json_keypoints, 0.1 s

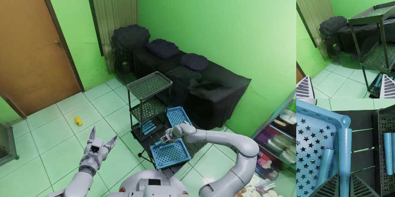R 480 -65 102, 29 21 -94, 78 51 35, 16. L 290 291 486, 94 -1 -34, -11 -96 -27, 119. Camera -125 59 1187, 70 2 -72, 5 -100 2
{"right": {"points": [445.8, -90.3, 214.3, 465.8, -74.8, 95.6, 494.3, -56.1, 108.4]}, "left": {"points": [177.5, 291.5, 526.3, 283.1, 224.2, 466.7, 297.8, 357.0, 504.6]}}

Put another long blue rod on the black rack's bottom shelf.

{"right": {"points": [452.2, -89.8, 206.6, 482.6, -66.4, 92.4, 499.1, -55.2, 101.1]}}
